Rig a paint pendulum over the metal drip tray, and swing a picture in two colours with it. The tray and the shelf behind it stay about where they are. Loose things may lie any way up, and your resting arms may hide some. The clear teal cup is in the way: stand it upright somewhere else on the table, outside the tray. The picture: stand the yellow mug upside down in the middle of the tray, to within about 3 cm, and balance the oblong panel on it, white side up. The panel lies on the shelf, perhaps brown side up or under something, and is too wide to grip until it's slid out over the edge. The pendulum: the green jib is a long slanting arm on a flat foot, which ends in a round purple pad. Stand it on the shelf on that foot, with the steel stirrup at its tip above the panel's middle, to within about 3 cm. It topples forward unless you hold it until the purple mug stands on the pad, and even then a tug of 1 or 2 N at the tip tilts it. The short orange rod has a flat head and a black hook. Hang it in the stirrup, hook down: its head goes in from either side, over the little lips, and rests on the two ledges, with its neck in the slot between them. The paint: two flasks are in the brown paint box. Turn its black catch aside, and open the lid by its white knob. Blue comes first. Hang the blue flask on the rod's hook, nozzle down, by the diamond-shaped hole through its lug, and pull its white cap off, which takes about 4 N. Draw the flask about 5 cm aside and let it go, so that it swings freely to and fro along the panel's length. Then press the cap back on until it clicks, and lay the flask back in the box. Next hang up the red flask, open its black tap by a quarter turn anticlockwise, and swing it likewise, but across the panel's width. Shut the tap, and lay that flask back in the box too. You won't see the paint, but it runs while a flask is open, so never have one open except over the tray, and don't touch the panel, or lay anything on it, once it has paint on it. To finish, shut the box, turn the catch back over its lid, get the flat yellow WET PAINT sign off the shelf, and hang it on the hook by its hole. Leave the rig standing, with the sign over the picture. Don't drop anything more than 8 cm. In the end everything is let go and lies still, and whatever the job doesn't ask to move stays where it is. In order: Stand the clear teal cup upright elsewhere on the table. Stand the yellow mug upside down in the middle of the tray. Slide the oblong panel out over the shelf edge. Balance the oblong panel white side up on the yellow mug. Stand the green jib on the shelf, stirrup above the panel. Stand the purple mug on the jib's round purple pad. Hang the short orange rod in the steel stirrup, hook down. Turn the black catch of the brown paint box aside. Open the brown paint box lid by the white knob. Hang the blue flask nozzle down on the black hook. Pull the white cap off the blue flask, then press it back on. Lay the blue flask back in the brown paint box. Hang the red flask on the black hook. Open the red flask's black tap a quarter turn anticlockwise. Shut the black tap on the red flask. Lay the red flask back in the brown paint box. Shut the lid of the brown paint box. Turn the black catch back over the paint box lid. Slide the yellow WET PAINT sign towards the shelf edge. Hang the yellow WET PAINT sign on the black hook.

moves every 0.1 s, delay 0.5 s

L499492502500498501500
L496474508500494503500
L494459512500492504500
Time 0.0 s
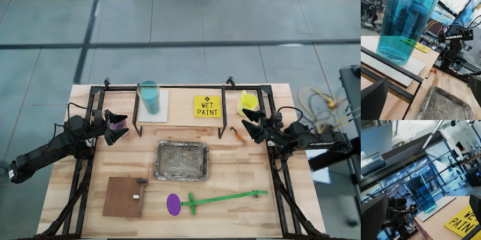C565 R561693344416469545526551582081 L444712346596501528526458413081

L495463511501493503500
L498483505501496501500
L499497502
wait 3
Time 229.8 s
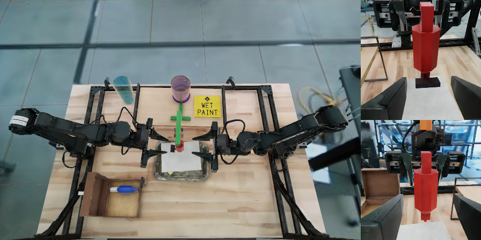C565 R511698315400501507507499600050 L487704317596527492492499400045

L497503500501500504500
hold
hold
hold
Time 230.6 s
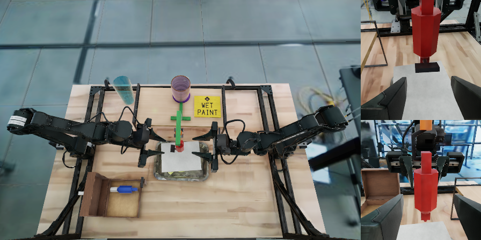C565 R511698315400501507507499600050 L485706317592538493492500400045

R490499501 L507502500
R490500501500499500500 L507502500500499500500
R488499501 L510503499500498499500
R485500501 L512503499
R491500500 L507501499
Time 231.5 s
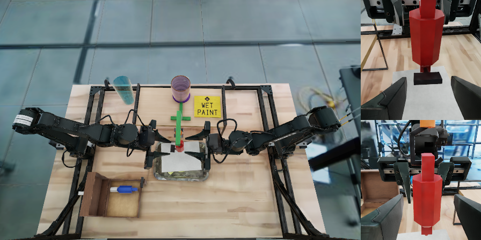C565 R503698315400501507507499600050 L490708316593536496495500400045

R497500500500500500460
R499501500500500500460
R499501500500500500462
R500500500500500500469
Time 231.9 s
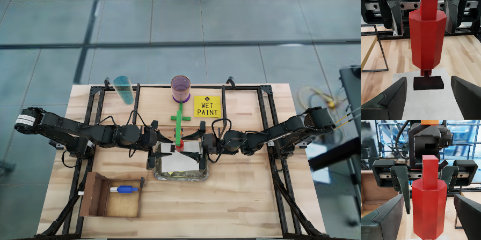C565 R499698315400501506506499600050 L492708316593536496496501400045

R500500501500500500469
R500500500500500500469
R500500500
R500499500
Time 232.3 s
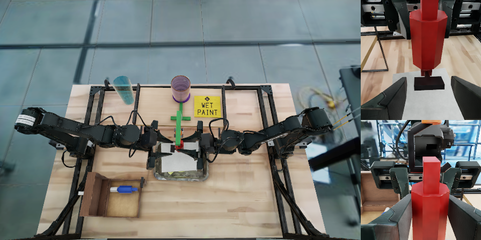C565 R497698315400501505505499600032 L492708316593536496496501400045

L500500500500500500460
L499500500500500500460
L500500500500500500467
L500500500500500499471
L500500500500500500471
L500500500500500500471
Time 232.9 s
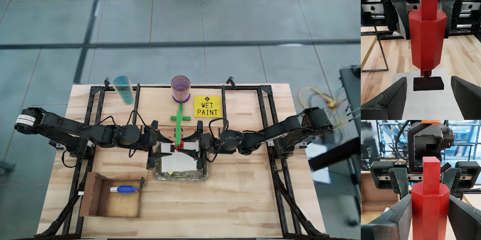C565 R497698315400501505505499600032 L492708316593536496496500400039

L500500500478492501490
L499501500456484502490
L500500500445480502490
L500500500445481503490
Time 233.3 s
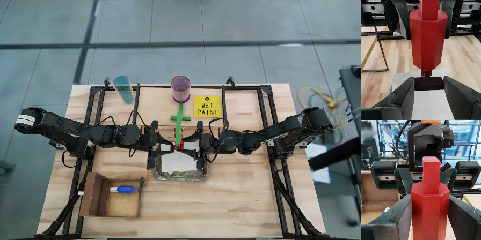C565 R497698315400501505505499600032 L492708316593536496496500400029

L499501500445481503490
L500500500446480502490
L500500500445480502490
L500499499445481502490
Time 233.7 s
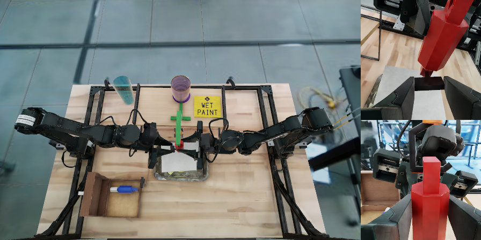C565 R497698315400501505505499600032 L492708316593536496511463408029

L500499500467489501490
L500499500489496500490
hold
hold
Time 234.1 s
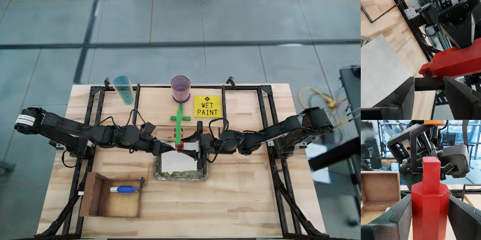C565 R497697315400501505505499600032 L492708316593536497533413464029

R500501500500500499521
R500499500500500500521
R500500500500501500519
hold
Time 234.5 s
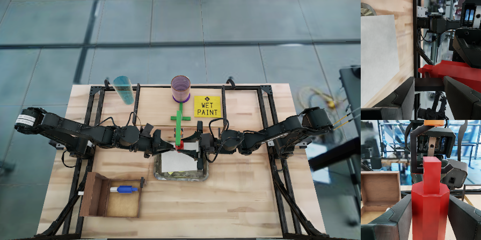C565 R497697315400501505505499600032 L491708316593536496536407504029

hold
hold
hold
R506502499
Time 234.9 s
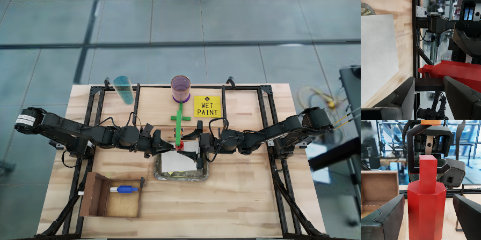C565 R497697316400501506506499600049 L492708316593536496536407504029

R512501499
R515500499
R513500499
R514501499
R515501499
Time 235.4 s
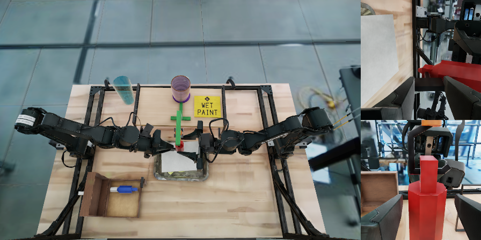C565 R497697315400501506506499600051 L492708316593536496536407504029

R515501499
R513501500
R508500500 L500500494496500500490
R503500500 L500500489493500500490
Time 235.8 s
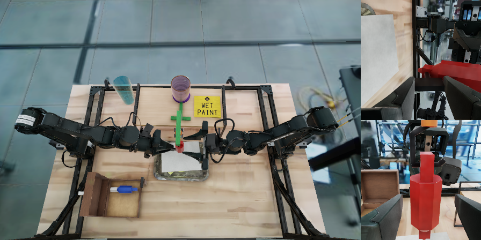C565 R503698315400501506506499600051 L492708316593536496536407504029

L500500487492500500490
L501500489493500500490
L501500490494500500490
L501498491495500500490
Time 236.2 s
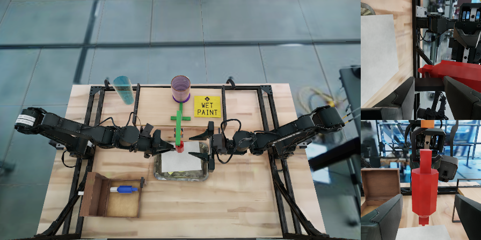C565 R508698315400501506506499600051 L492708315593536496536407504029

L500498491495500500490
L501498492495500500490
L501499493495500499490
L501498494496500499490
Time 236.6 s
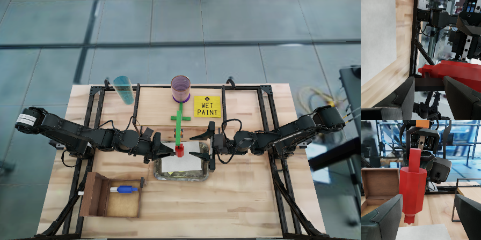C565 R508698315400501506506498600051 L492708311593535492536408513029

L500500496
L500499496498500500490
L500499496497500500490
L500498496497500500490
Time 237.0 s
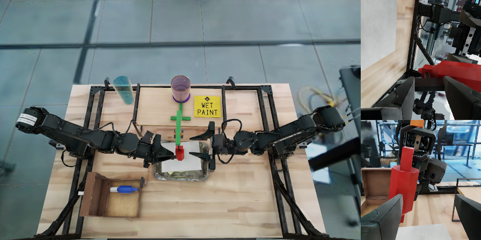C565 R508698315400501506506498600051 L492708307593534490535409520029

L500498496497500500490
L501498496
L501498496498500500490
L500498496497500500490
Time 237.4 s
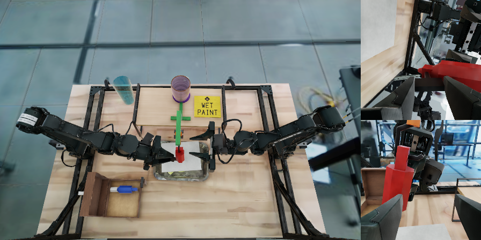C565 R508698315400501506506498600051 L492707305594533489535409523029

L500499497
L500499496497499500490
L501499496
L501498496497500499490
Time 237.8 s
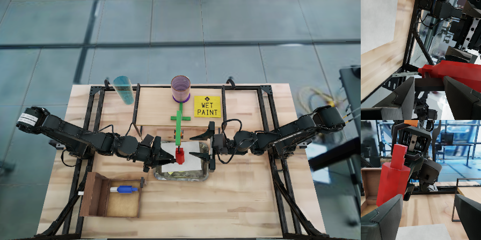C565 R508698315400501506506498600051 L492707304594533487535410526029

L500498497
hold
hold
hold
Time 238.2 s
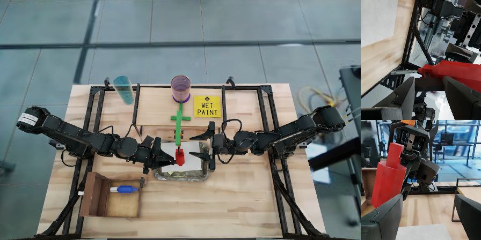C565 R508698315400501506506498600051 L492706302594532487535411530029

hold
hold
hold
hold
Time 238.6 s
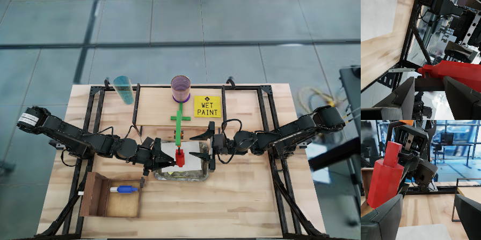C565 R508698315400501506506498600051 L492706301594531486534412532029

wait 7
L501500500500500500514
L500501500500500500511
L500500500500500500510
hold
hold
hold
L495499501500500500506
L489497502500500500506
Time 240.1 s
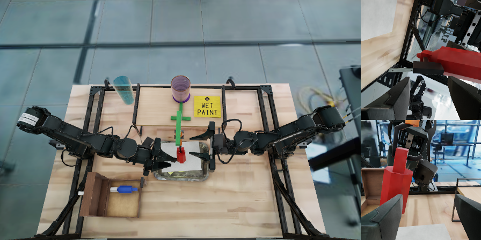C565 R508698315400501506506498600051 L492706301594531486534412532038

L485497503
L489497502
L493500507504500501500
L495501511507500501500
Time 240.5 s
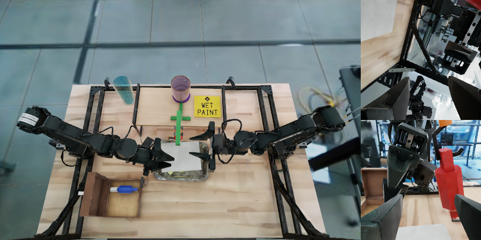C565 R508698315400501506506498600051 L492706301594531486534412532040

L496502512508500501500
L496502510507500500500
L498502509507500500500
L499502509507500500500
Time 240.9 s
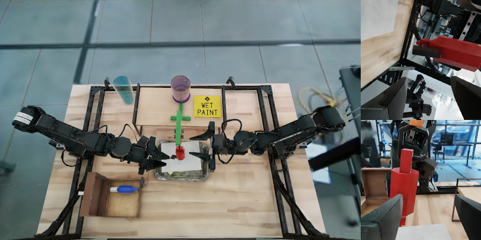C565 R508698315400501506506498600051 L487704302594531486534411531044

L499502509506500500500
L499501508506500500500
L499502507505500501500
L500501506505501501500
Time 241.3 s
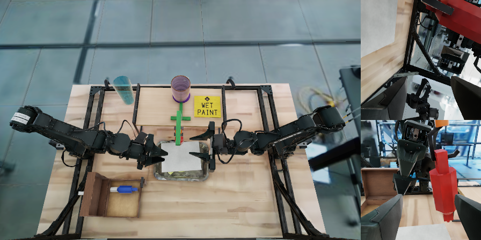C565 R508698315400501506506498600051 L486704306594533489535409522044

L500501505504500500500
L500501505503500500500
L499502505503500500500
L499501506504500500500
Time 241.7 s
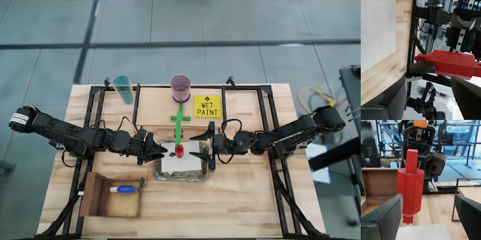C565 R508698315400501506506498600051 L486705310594534492535407514044

L499501505504500500500
L500501505504500500500
L500501505504500500500
L499501505504500501500
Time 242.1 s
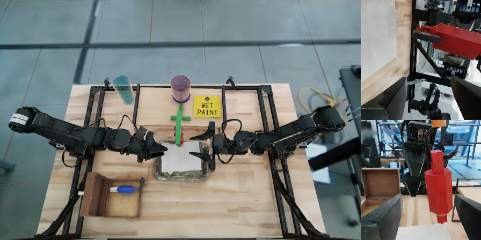C565 R508698315400501506506498600051 L485705312594535493535407510044

L499502505503500501500
L500501506503500500500
L500501506504500500500
L499501503
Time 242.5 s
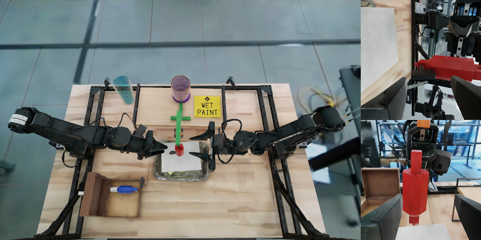C565 R508698315400501506506498600051 L485705314594535495535406505044

hold
hold
hold
hold
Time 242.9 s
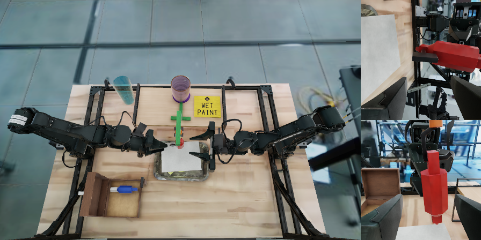C565 R508698315400501506506498600051 L485706316593536496536407500044

hold
hold
hold
hold
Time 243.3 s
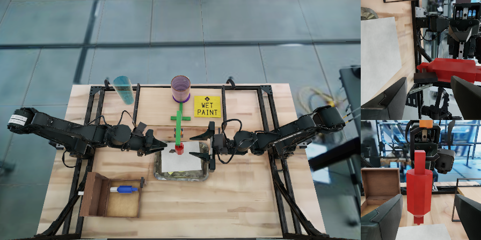C565 R508698315400501506506498600051 L485706316593536497536407499044

hold
hold
hold
hold
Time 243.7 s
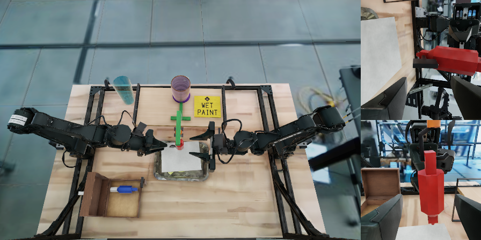C565 R508698315400501506506498600051 L485706316593536497536407499044

hold
hold
hold
hold
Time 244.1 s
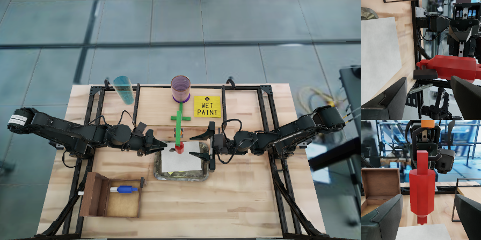C565 R508698315400501506506498600051 L485706316593536497536407499044

hold
hold
hold
hold
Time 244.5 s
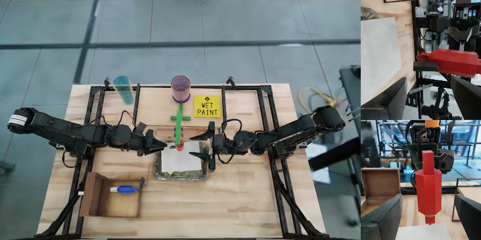C565 R508698315400501506506498600051 L485706316593536497536407499044

hold
hold
hold
hold
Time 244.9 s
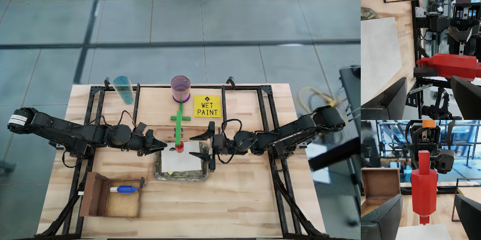C565 R508698315400501506506498600051 L485706316593536497536407499044

hold
hold
hold
hold
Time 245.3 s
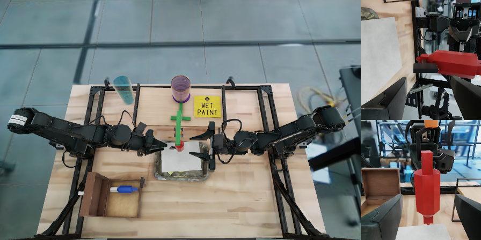C565 R508698315400501506506498600051 L485706316593536497536407499044

hold
hold
hold
hold
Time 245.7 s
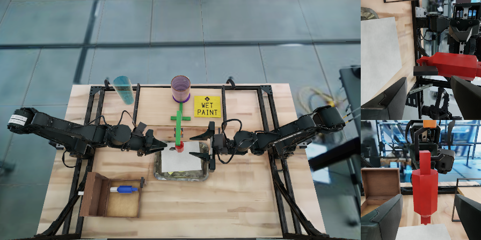C565 R508698315400501506506498600051 L485706316593536497536407499044

hold
hold
hold
R494499501 L504502500
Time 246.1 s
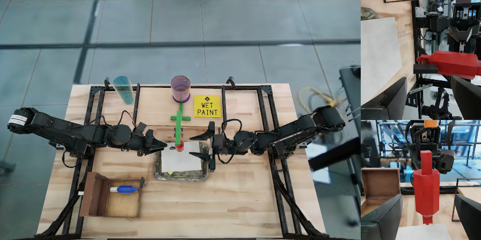C565 R508698315400501506506498600051 L485706316593536497536407499044

R488500500501499500500 L508503500
R485498499 L509502499501500500500
R487499499 L508502499
R486499500502499501500 L508503500
R485500500 L508503500501500500500
R485499500 L509503500
R487498500501500500500 L508501499501500501500
R493499500501500500460 L505500499
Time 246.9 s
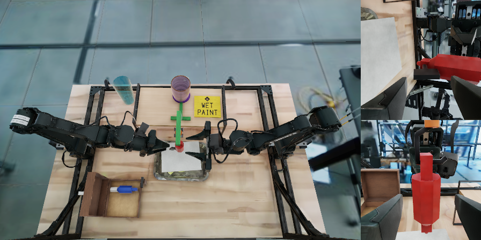C565 R504698315400501505505498600051 L488707316593536497536407498044

R498501500501500500460
R499501501500500500460
R499501499500500500469
R500500500500500500469
